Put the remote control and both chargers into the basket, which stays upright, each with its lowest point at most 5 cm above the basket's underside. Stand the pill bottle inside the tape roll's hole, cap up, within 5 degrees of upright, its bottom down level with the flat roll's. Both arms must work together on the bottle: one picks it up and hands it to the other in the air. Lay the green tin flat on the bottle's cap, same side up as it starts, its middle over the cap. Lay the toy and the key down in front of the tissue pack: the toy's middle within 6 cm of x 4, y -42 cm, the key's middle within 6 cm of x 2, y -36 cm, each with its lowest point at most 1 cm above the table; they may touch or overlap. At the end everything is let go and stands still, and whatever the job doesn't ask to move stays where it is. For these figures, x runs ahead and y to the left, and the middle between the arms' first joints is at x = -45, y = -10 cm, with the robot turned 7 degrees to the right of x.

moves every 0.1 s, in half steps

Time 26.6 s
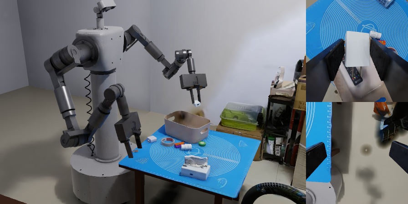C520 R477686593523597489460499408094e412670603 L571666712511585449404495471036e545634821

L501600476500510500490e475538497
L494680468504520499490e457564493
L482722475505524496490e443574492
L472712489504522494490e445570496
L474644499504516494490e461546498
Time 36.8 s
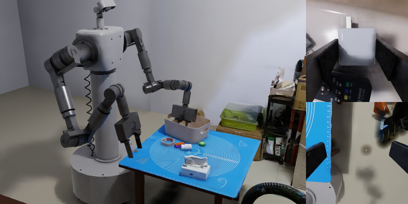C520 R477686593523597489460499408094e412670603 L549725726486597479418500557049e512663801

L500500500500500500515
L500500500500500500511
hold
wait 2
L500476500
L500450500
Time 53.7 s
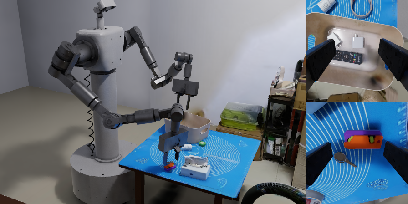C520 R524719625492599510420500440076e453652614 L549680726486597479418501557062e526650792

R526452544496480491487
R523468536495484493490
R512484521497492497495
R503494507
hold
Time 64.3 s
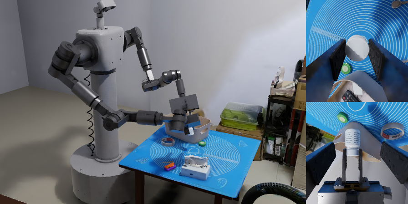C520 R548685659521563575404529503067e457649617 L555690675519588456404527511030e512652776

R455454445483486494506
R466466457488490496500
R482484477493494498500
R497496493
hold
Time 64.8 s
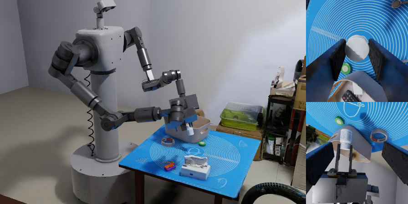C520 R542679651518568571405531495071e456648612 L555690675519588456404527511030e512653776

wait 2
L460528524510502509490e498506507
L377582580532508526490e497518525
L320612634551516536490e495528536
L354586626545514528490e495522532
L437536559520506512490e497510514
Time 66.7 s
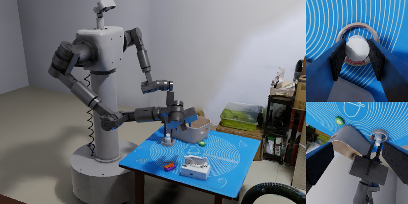C520 R542679651518568571405531495071e456648612 L525716697496598483403500524030e510658783

L501504502500500500526
L500500500500500500518
hold
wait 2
L500476500
L500450500
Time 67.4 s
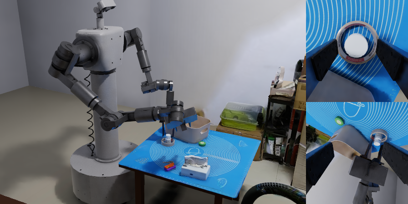C520 R542679651518568571405531495071e456648612 L525714698496599484403500524055e511657782

L500420500
L500398500
L506392504500498500500
L510396513500494500500
L525412542502484499500
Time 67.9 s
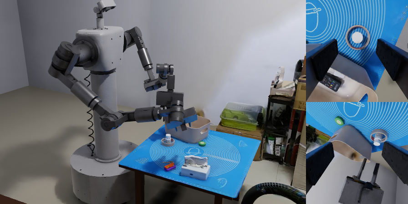C520 R542679651518568571405531495071e456648612 L527689700496599484402500520055e516651778

L537428567504474500500
L541438578505470502500e545482532
L540440577503470503500e551478538
L546438579504472500500
L543438578504472500500
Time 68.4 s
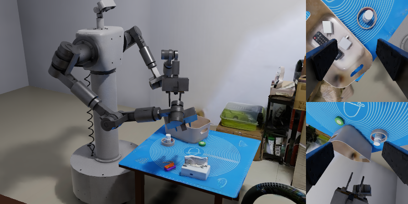C520 R542679651518568571405531495071e456648612 L537671720498599487400498493055e525646784

L535452562503478501500
L524464546503484501500e538476530
L511482524500490500500e531482524
L507494506
hold
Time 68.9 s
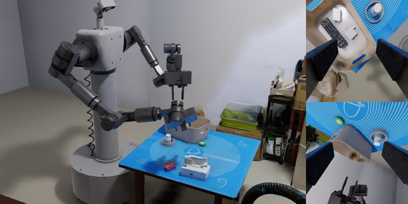C520 R542679651518568571405531495071e456648612 L542665728500599488402498482055e530643788

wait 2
R503502503e498502501
R513508512498500494500e497504503
R527516524498500488500e497508508
R538526537496498484500e498508511
R547532548495498481500e499508515
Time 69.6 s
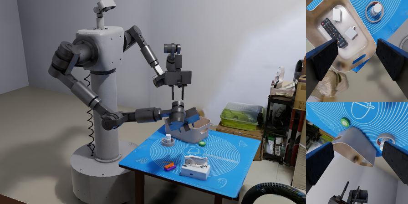C520 R549683656525569568408540493071e455649614 L542665728500599488402498482055e530643788

R554536556494498479500e498510518
R558542561492500475500e499510520
R562544566492500473500e497512520
R561546569489500472500e498510522
R560546565488500470500e496512523
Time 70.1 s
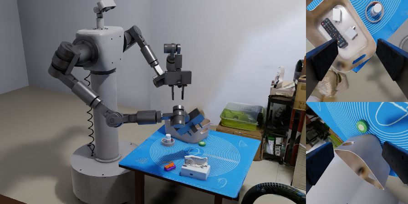C520 R564694671539567563419558489071e455652618 L542665728500599488402498482055e530643788

R554546563488500470500e495512521
R550546558488502470500e495512521
R547542550488504470500e495512519
R540540542487504473500e495510519
R535536534485504473500e496508519
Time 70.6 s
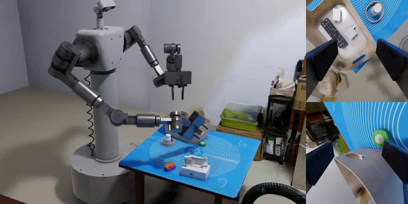C520 R578705685560559554440578482071e454655624 L542665728500599488402498482055e530643788

R530530527486504475500e496508517
R525526520488504479500e497506514
R520520514488504481500e498506511
R514514509492504484500e497504508
R509510507494502490500e498504505
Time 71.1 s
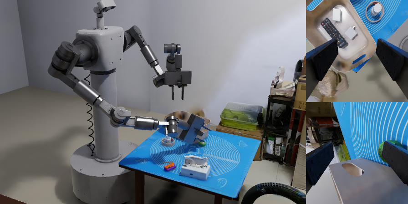C520 R584711689572553546453585475071e453657627 L542665728500599488402498482055e530643788

R506506504495500493500e500502504
Re499500503
hold
hold
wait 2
R505504507
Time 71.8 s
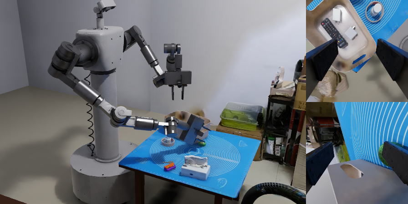C520 R584712689573552545455585474071e453657628 L542665728500599488402498482055e530643788

R509506512
R510504515
R509502512
R509502512
R508502510
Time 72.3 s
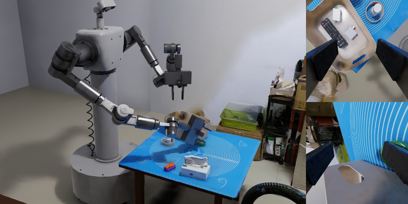C520 R586713693573552545455585474071e455656633 L542665728500599488402498482055e530643788

R506502510
R506502510e502498523
R506502510e502498523
R505502509
R505502507
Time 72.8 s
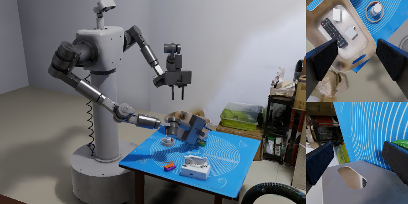C520 R588714695572552545455585473071e456655637 L542665728500599488402498482055e530643788

R505502507
R502502506
R501502504
R503502501
R503504503501502502500
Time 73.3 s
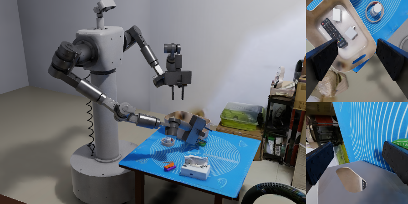C520 R588715696572552545455585474071e457654639 L542665728500599488402498482055e530643788

R501504504
R501502504
R501502504
R501502502
R501504502
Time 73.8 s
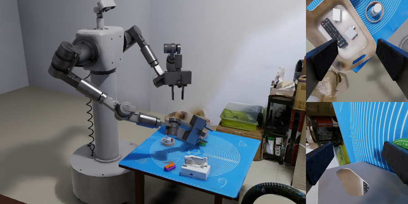C520 R589715696573552544454585474071e458653640 L542665728500599488402498482055e530643788

R500504500
R500504500
R500506500
R501506502
hold
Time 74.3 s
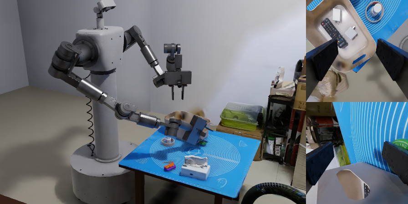C520 R590716697573552545455585475071e458653642 L542665728500599488402498482055e530643788

hold
hold
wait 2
R498498501
R498496501
hold
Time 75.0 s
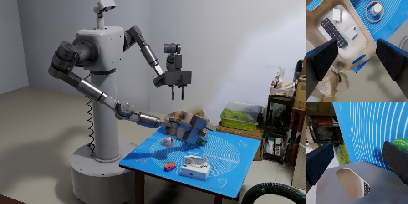C520 R589716697573552545454585475071e458653642 L542665728500599488402498482055e530643788

R499502498
R497504499
R497506499
R493504494
R489500494
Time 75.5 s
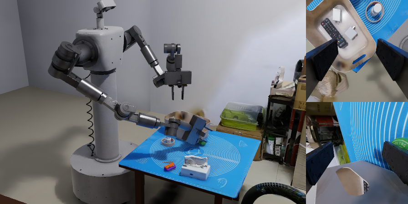C520 R589715697573552545455586475071e457654640 L542665728500599488402498482055e530643788

R480504488500496500500
R475504486500494500500
R475504484500494500500
R474504482500494500500
R476504483500494500500
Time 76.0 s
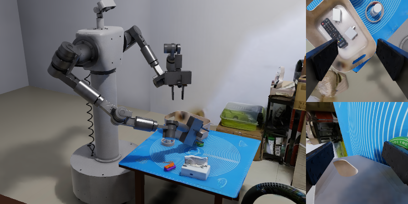C520 R583715694571551549457586473071e452658633 L542665728500599488402498482055e530643788

R476504483498494501500
R476502483
R476504482500496500500
R476504482
R476504482
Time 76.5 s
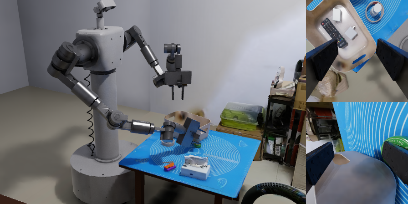C520 R577715690569551551458586471071e448661626 L542665728500599488402498482055e530643788

R475504480
R484504487
R485504489
R479502485
R481504484
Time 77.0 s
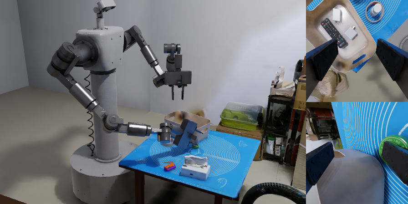C520 R572715687569551551458586471071e443663621 L542665728500599488402498482055e530643788

R483504485
R482502488
R487488488498498501500
R494472490
R499480487486490501500
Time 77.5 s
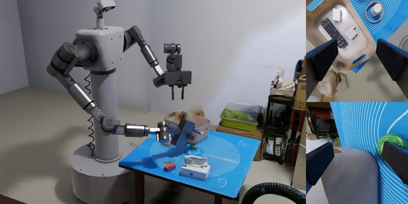C520 R568714684567553551457585468071e441663616 L542665728500599488402498482055e530643788

R499494486474480499500
R497500482471478498500
R496504480472478500500
R496504480471476498500
R496502480471476498500e523482504
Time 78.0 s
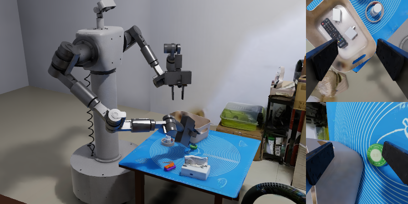C520 R567714680558564550467575442071e448656611 L542665728500599488402498482055e530643788

R493504483470478501500e520488512
R492506484472478500500
R488506492471476498500
R486506492471478498500
R488506496471478498500e516492519
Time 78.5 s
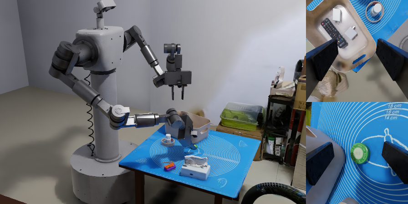C520 R564716675548578540484553417071e454651611 L542665728500599488402498482055e530643788

R490506497470476501500e516494530
R489504500472478500500
R487506501472478500500
R494502500483486500500
R494500502487488499500e501506525
